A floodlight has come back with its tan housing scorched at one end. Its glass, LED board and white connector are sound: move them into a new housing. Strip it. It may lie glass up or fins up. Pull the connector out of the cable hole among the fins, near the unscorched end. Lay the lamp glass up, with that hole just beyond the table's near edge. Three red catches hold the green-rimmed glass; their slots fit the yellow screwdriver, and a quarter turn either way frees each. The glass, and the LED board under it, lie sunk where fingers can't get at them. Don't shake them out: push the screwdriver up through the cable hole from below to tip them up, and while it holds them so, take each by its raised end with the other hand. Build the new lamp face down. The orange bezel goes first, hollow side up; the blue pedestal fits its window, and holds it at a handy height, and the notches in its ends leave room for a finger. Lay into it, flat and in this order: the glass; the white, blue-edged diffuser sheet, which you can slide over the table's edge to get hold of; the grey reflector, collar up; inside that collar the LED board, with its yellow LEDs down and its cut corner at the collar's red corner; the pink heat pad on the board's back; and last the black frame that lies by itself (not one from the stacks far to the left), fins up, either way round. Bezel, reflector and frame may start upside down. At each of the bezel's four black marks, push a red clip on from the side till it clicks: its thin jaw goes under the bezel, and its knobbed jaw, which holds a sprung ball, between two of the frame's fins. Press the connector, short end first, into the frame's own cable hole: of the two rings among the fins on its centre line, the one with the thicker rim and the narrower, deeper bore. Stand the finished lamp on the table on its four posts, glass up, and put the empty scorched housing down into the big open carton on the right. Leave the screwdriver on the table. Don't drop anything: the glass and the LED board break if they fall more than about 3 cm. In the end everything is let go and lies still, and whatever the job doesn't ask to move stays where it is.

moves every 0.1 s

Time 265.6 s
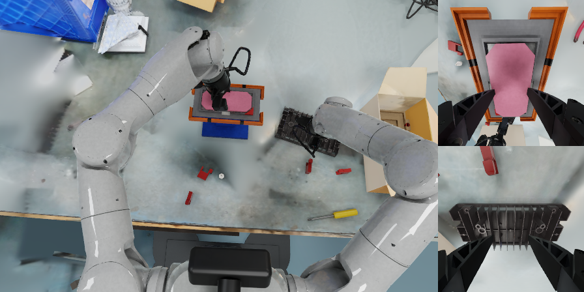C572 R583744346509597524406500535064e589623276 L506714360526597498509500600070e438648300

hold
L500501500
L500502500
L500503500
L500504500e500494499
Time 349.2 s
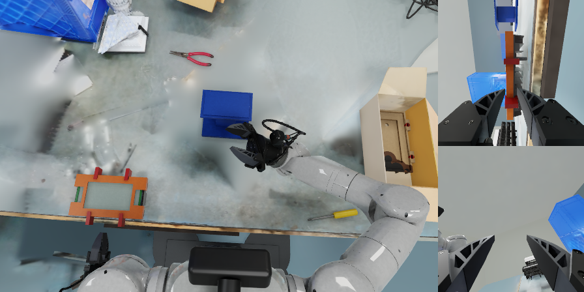C572 R504676313424435505483527595060e605678266 L405745260507500600501600500033e402668178

hold
hold
hold
hold
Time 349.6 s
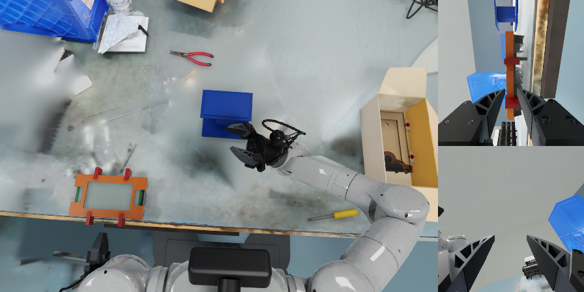C572 R504676313424435505483527595060e605678266 L405745260507500600500600500033e403668178

hold
hold
hold
hold
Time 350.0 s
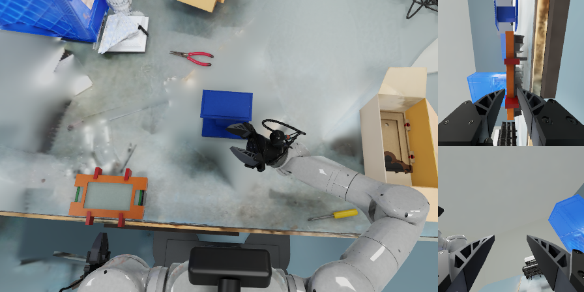C572 R504676313424435505483527595060e605678266 L405745260507500600500600500033e403668178

hold
hold
hold
hold
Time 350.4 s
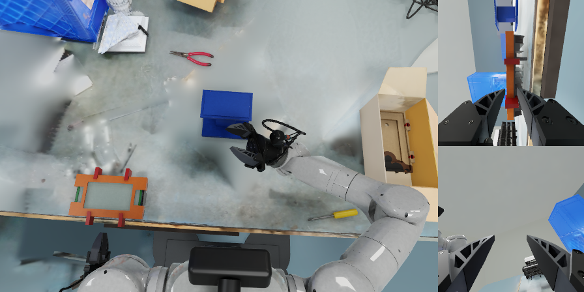C572 R504676313424435505483527595060e605678266 L405745260507500600500600500033e403668178

done
